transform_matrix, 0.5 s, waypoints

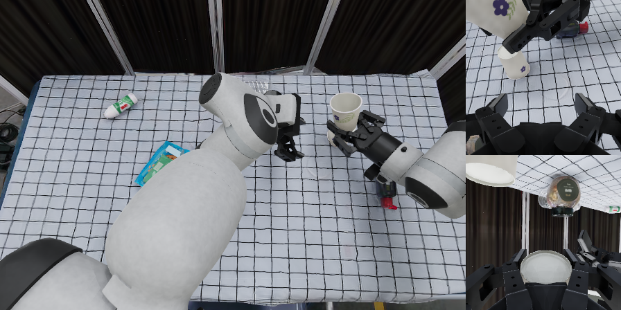R 625 -294 175, 72 66 -21, -68 73 -2, 48. L 579 -198 143, 1 -68 -73, -99 7 -9, 85. Camera 261 -35 858, 35 2 -94, 3 -100 -1
right matrix: -0.140 -0.680 0.720 0.625 -0.152 0.733 0.663 -0.294 -0.978 -0.017 -0.206 0.175; gripper: 0.048
left matrix: -0.109 -0.994 0.015 0.579 -0.727 0.069 -0.683 -0.198 0.678 -0.085 -0.730 0.143; gripper: 0.085

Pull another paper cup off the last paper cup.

right matrix: -0.016 -0.692 0.722 0.592 -0.279 0.697 0.661 -0.264 -0.960 -0.191 -0.204 0.176
left matrix: -0.227 -0.969 -0.092 0.583 -0.796 0.240 -0.555 -0.184 0.560 -0.053 -0.826 0.189
